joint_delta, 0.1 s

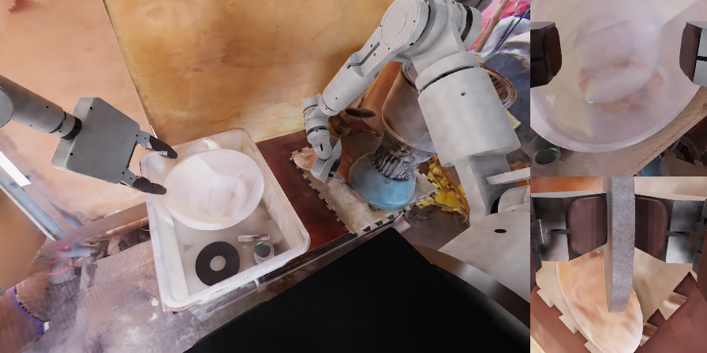R joints -152 -73 -87 91 -88 36 -141, 546 -657 100, 21 -51 -83, -31 77 -56, 15. L joints -150 -97 139 -89 -44 99 -115, 616 9 383, 25 -39 -88, 64 -61 46, 101. Torso joints 13. Base. Head -29 48. Camera 54 -29 896, 58 -32 -75, -48 -88 0

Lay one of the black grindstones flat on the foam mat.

R490489502500499499513499 E501500
